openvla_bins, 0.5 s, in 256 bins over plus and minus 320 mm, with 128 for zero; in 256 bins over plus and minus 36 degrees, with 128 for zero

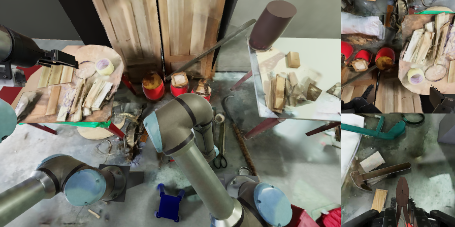R 86 319 997, 18 37 91, 9 92 -39, 22. L -353 -162 449, 4 -9 100, -100 -4 3, 88. Camera 1292, -4 -39 -92

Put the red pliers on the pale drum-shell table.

125 80 118 130 152 185 0 128 128 128 128 128 128 255
